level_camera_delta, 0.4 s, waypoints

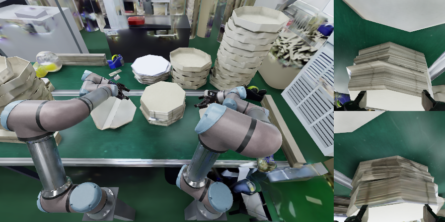R 223 766 715, -71 62 33, -46 -5 -89, 87. L -276 770 788, 79 61 6, -14 8 99, 88. Camera 970, 1 77 63, 100 -1 0

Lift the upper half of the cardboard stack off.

R492521521503489503500 L513520528503515496500
